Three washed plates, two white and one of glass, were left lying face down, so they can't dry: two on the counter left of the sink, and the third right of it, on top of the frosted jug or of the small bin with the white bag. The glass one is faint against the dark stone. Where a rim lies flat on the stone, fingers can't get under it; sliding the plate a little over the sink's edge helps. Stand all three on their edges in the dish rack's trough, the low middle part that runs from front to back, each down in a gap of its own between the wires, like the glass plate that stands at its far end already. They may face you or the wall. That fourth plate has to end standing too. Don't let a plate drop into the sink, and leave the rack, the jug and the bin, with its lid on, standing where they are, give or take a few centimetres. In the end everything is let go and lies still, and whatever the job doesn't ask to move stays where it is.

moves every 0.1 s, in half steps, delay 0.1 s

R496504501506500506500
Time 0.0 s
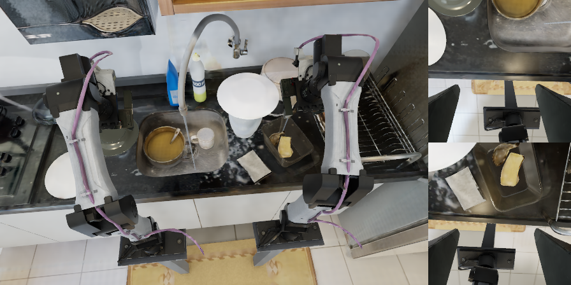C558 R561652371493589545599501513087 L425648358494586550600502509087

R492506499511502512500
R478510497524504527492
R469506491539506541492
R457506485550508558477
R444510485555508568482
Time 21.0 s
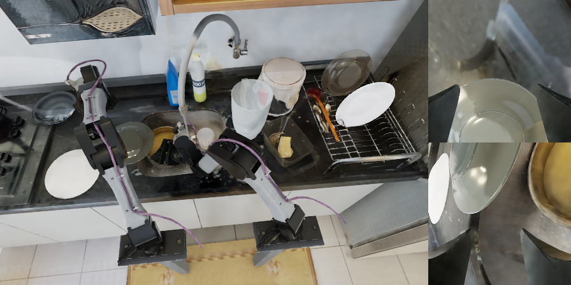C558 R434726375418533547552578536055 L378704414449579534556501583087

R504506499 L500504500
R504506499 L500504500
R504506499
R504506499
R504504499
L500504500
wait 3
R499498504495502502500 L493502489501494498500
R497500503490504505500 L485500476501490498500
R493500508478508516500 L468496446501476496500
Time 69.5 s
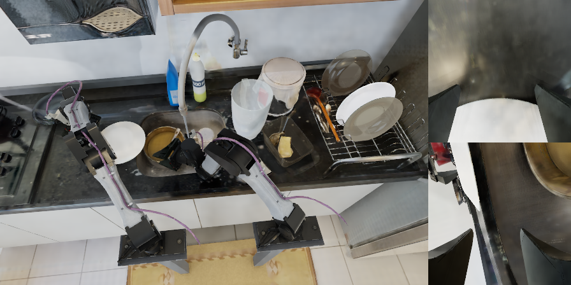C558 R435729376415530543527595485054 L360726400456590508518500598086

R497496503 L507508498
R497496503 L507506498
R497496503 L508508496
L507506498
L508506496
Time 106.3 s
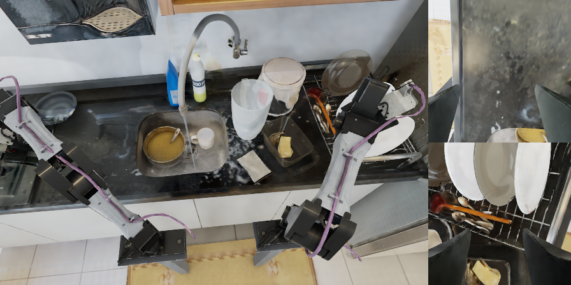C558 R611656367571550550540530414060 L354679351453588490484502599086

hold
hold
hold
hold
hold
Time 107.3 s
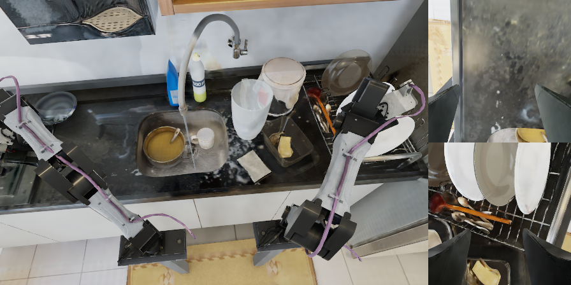C558 R611656367571550550540530414060 L354679351453588490484502599086

hold
hold
hold
hold
hold
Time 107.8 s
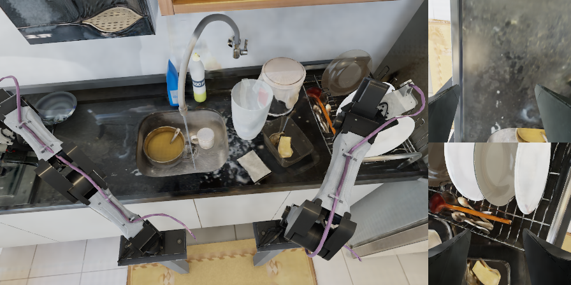C558 R611656367571550550540530414060 L354679351453588490484502599086

done
